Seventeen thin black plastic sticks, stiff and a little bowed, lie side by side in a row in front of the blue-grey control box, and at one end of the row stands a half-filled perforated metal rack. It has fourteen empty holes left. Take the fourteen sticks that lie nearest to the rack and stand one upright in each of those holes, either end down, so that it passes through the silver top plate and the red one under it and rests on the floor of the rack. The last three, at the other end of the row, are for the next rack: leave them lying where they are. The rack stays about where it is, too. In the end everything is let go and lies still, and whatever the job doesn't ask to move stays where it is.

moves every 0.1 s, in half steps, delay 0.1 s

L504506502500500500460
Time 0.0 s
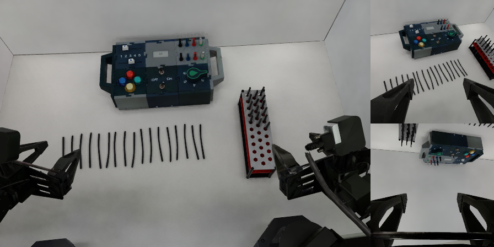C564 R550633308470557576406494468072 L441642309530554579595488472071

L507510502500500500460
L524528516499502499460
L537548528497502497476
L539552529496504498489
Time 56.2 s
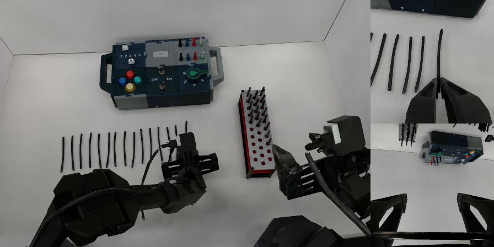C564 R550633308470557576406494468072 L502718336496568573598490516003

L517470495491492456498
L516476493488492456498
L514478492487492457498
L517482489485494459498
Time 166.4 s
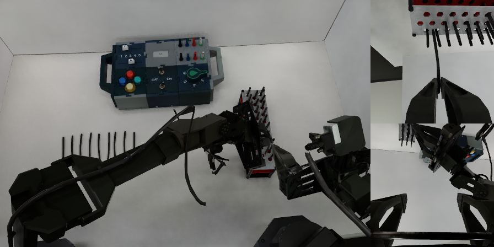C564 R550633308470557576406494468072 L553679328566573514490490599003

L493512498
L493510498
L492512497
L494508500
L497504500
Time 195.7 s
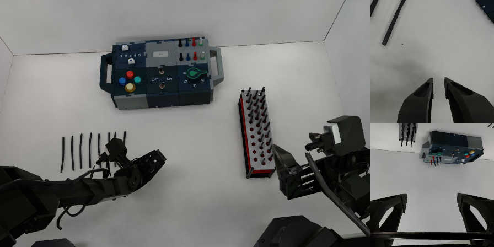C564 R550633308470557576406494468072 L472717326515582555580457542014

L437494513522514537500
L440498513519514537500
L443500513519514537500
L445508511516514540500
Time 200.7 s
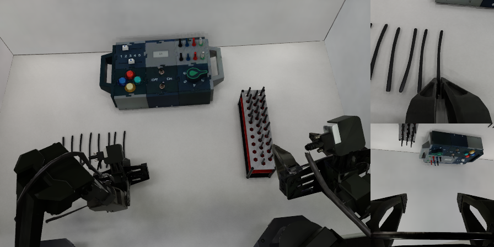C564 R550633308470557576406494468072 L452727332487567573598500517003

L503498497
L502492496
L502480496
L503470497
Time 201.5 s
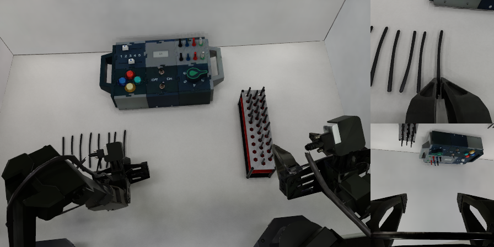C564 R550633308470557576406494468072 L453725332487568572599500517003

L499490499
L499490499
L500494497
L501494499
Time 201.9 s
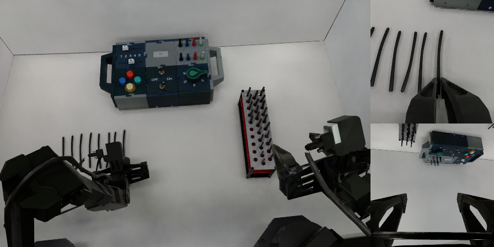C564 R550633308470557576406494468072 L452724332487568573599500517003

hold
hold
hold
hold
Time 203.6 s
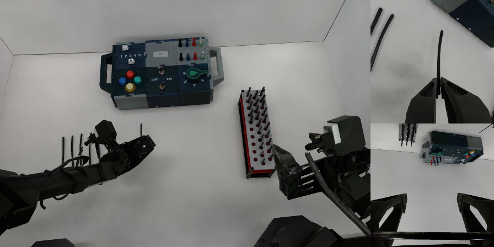C564 R550633308470557576406494468072 L470710336522581555577451540003

L563472528475486463498
L567468530473484465498
L569468529470482465498
L570472527468484472498
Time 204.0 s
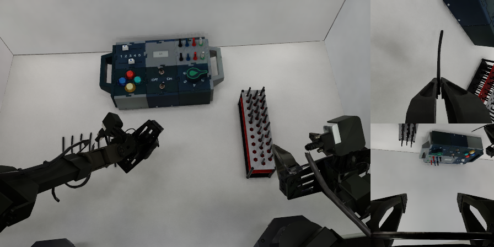C564 R550633308470557576406494468072 L482704339536582544559443557003

L574476526467486477498
L580474523467486479498
L583474521467484479498
L560480514479492487498
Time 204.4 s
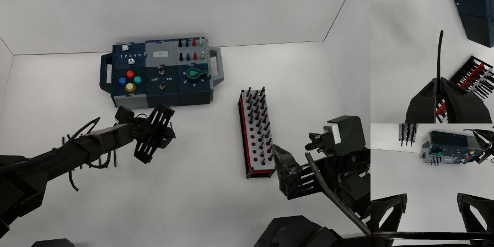C564 R550633308470557576406494468072 L494700342543585531544450575003

L558480514478490488498
L567472519473484487498
L559474516478488488498
L562472513478490488498
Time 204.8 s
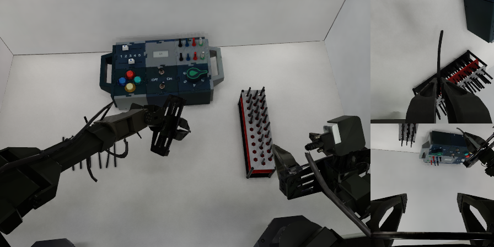C564 R550633308470557576406494468072 L504696343547585523534459585003

L570468516475486485498
L563470514478486488498
L568466510478488488498
L573460510475486488498
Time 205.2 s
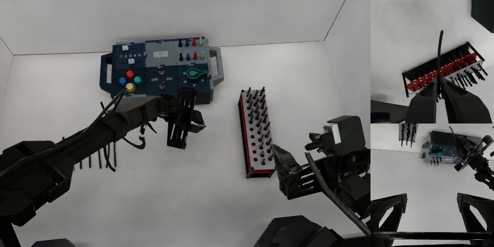C564 R550633308470557576406494468072 L514692345551584515523469592003

L566464509476488489498
L569460509475486488498
L573458510473484487498
L565460510478486488498
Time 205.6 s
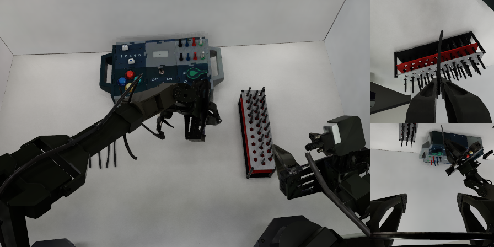C564 R550633308470557576406494468072 L525686346555583507512484598003

L566458509476486487498
L563458512476484487498
L556460513478486488498
L549466511480488488498
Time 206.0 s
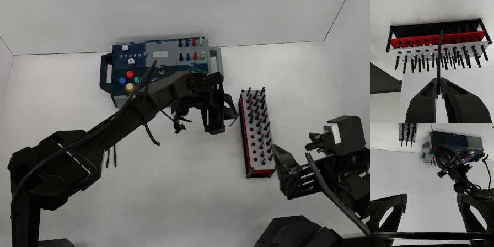C564 R550633308470557576406494468072 L535681347560580501502497600003

L544468511483488488498
L539474509485490490498
L534476509489490491498
L527478508490492493498
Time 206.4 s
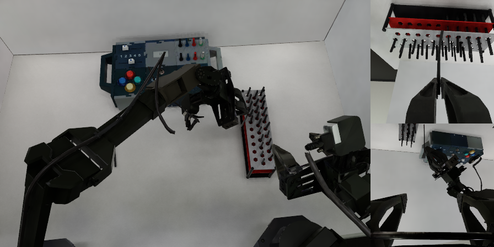C564 R550633308470557576406494468072 L540679348564577498495507600003

L525476506493494493498
L522482506493496493498
L520488506492496494498
L521494508492494494498
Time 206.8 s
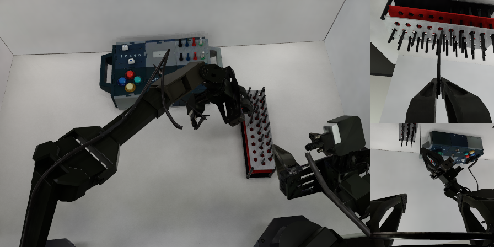C564 R550633308470557576406494468072 L543678349566575497492511599003

L520490506494496494498
L514488506
L510486502
L508484503
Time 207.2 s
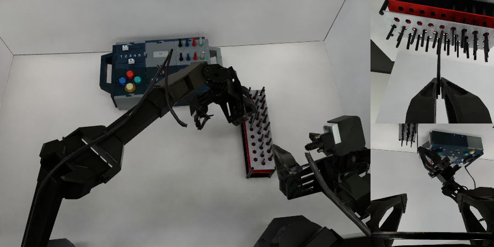C564 R550633308470557576406494468072 L545679349566575496491513599003

L506486503
L504490502
L504492502
L501496501
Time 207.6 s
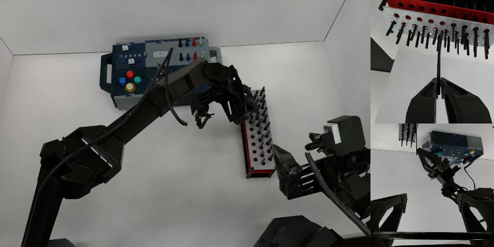C564 R550633308470557576406494468072 L546677350567574496491514599003

hold
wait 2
L500508500
L499514499
L499516499
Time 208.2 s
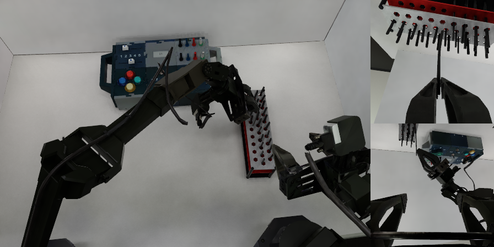C564 R550633308470557576406494468072 L546677350568573496491514599003

L497520497
L497526497499500501498
L497526497
L496522496
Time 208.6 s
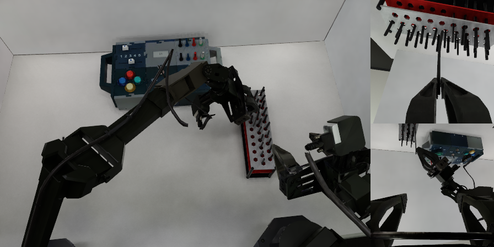C564 R550633308470557576406494468072 L546679350568573496490514599003

L496516496
L496512496
L496510496
L497510497
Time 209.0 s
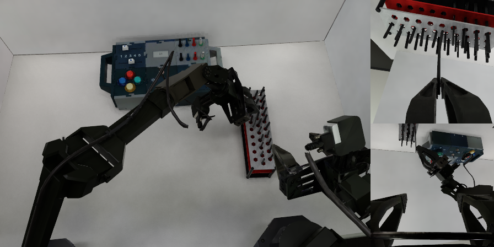C564 R550633308470557576406494468072 L546681350568573496490514598003

L497506497
L499504499
hold
hold
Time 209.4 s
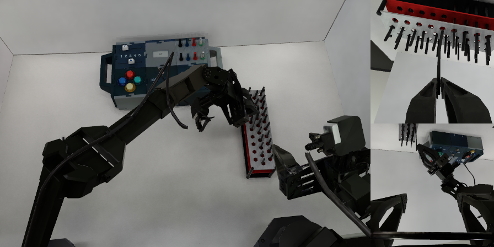C564 R550633308470557576406494468072 L546681349568574496490514599003

hold
L500504500
L499512499
L500514500
L500518500
L500518500
L500512500
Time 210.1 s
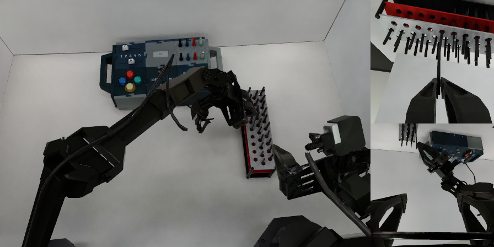C564 R550633308470557576406494468072 L546684349568574496491514599003

L500506500
hold
hold
L501512499
L501518499
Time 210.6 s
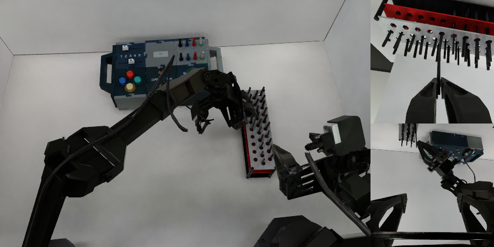C564 R550633308470557576406494468072 L546685349568574496491514599003

L501526499
L501528499
L501530499
L501532499
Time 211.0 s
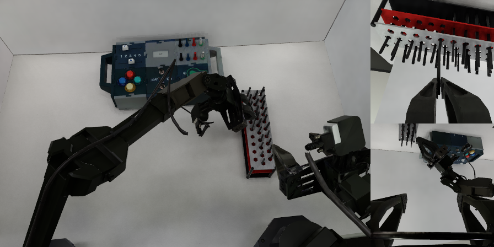C564 R550633308470557576406494468072 L546689349568574496491514599003

L501538499
L501538499
L500530497
L500524497
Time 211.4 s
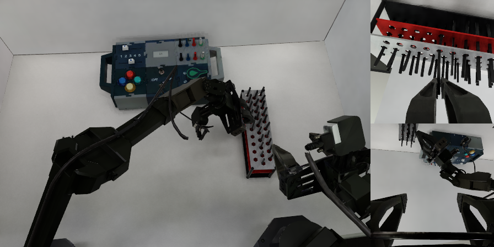C564 R550633308470557576406494468072 L546695349568574496491514599003

L500520500
L500522500
L501518499
L500514500
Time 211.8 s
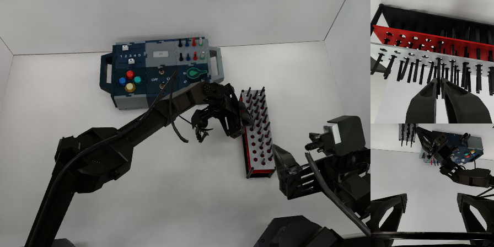C564 R550633308470557576406494468072 L546698349568573496491514599003

L501512499
L501514499
L500516500
L500512497
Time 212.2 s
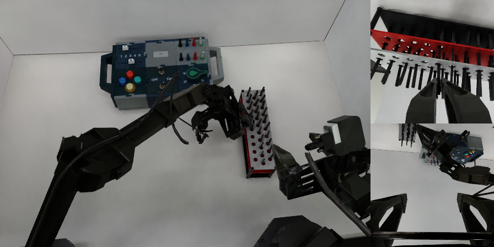C564 R550633308470557576406494468072 L546701349568573496491514599003

L500506500
hold
hold
hold
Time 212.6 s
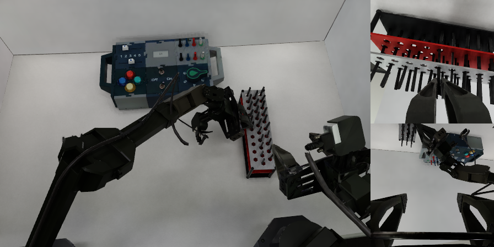C564 R550633308470557576406494468072 L546702349568574496491514599003

hold
L500500500499500501514
L500500500499500501507
hold
L501494501
L493488501501500499505
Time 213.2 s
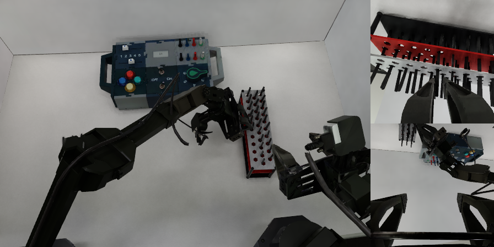C564 R550633308470557576406494468072 L546702349567574495491515598009

L483482500503500500505
L459484495511506506500
L439478494521512508500
L424488495529516511500
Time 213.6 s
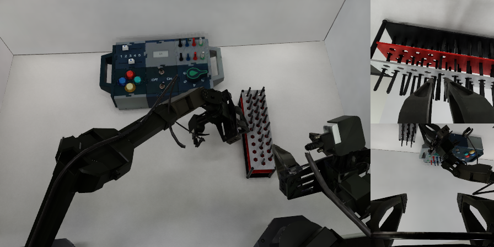C564 R550633308470557576406494468072 L541703346564576495495510599013

L415504495534518515500
L441502498524512511500
L442506494521512510500
L431512491525516512500
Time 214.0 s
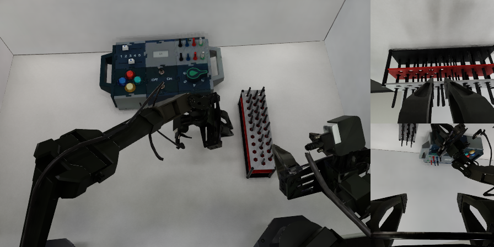C564 R550633308470557576406494468072 L531705345559581501505496600013

L439506497524512511500
L435510496524510511500
L425512491525514512500
L431510491522512512500
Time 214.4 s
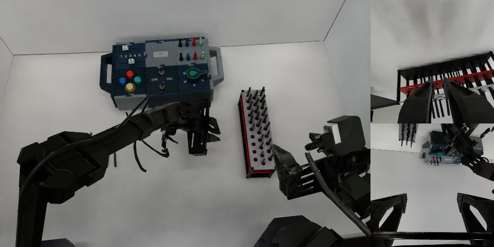C564 R550633308470557576406494468072 L520709342553584507516482597013

L428512491524512513500
L422516488528516515500
L432512493524512513500
L427512492524512513500
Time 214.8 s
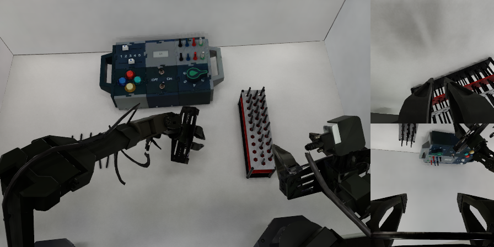C564 R550633308470557576406494468072 L509712340548587515526470592013

L421514487526516516500
L437510491521512513500
L434512491521512516500
L424514487525516520500
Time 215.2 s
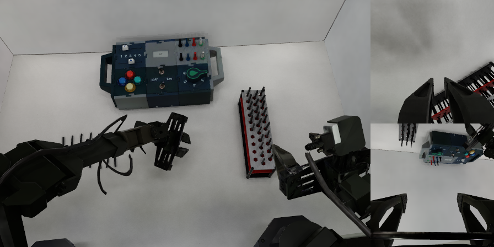C564 R550633308470557576406494468072 L499715338542588522536461585013

L441508490519512515500
L435506490522514518500
L425510485525516520500
L414510485530518526500
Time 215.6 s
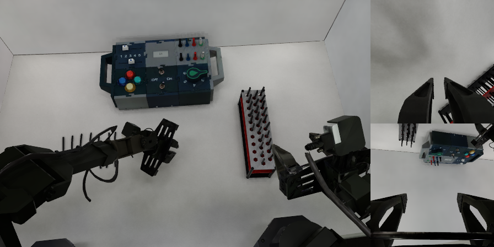C564 R550633308470557576406494468072 L489716335536588531549454574013

L411508485529518528500
L414506485529518530500
L417504485527520532500
L421502487526518533500
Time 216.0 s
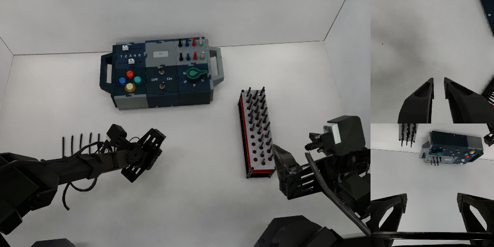C564 R550633308470557576406494468072 L476717333526586543565451558013

L423502485525516535500
L424500487525514535500
L424500487523514536500
L430502487522516537500
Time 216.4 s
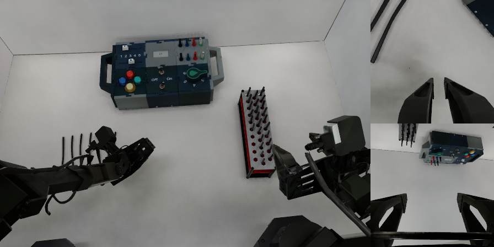C564 R550633308470557576406494468072 L465716332515583554579457544013

L432502487522516537500
L437506486520516539500
L441508487519518540500
L445516486516516543500
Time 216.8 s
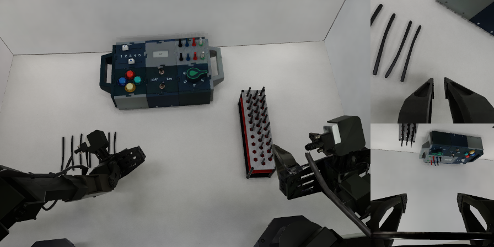C564 R550633308470557576406494468072 L455715332503576565590470531013

L445522483512516544500
L461520485506510533500
L465524486505510528500
L466528488504510527500
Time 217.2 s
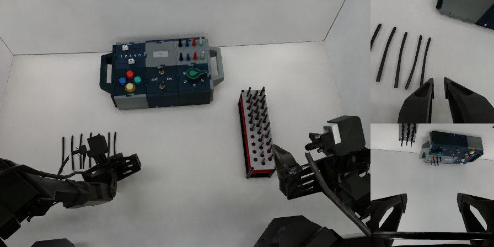C564 R550633308470557576406494468072 L450717332494571570596485523013

L469528488504510527500
L472524488501508524500
L480524488500506517500
L482526490498504513500
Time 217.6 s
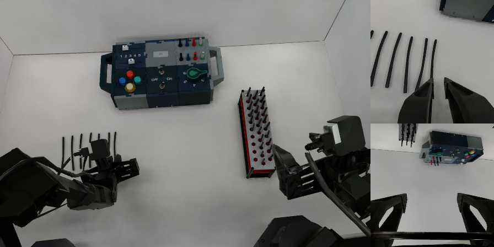C564 R550633308470557576406494468072 L447720332489568573598495519013

L485526493498504510500
L489524494500504508500
L490520496500502508500
L492514497500502506500
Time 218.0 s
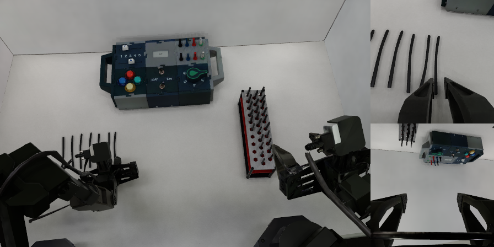C564 R550633308470557576406494468072 L446723332488567573598499517013

L493510496
L493506496
L492508494
L490508493
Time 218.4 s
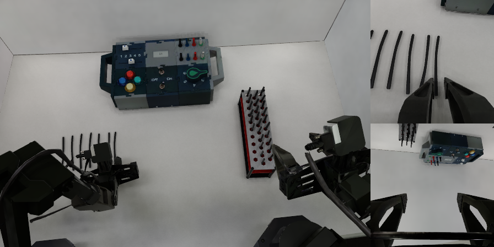C564 R550633308470557576406494468072 L446723332488567574599499517013

L490508493
L494506494
L494504494
L494502494
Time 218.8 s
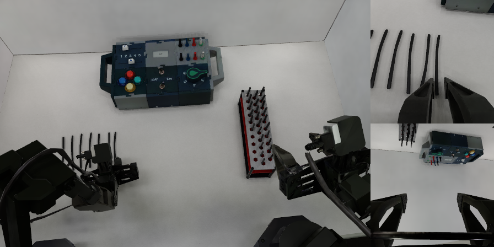C564 R550633308470557576406494468072 L446724332488567574599500516013

L496502496
L497502497
L497502497
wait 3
L499506499
L499512496
L500516494
L502516496
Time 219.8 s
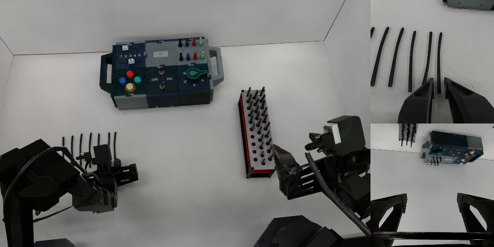C564 R550633308470557576406494468072 L445725331487567573599500517013

L501516499
L503512500
L504506502
L503506500
